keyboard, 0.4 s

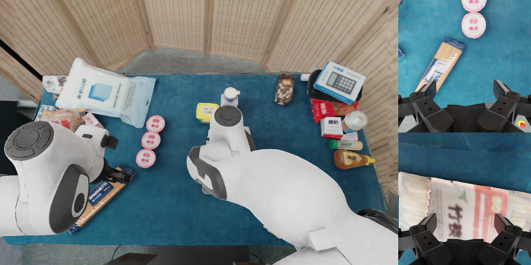R 78 844 236, 2 100 -3, 5 -3 -100, 85. L -256 647 113, 0 100 0, 98 0 -20, 85. Camera 879, 0 93 36, 100 0 0

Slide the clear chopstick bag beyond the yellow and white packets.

R> f8
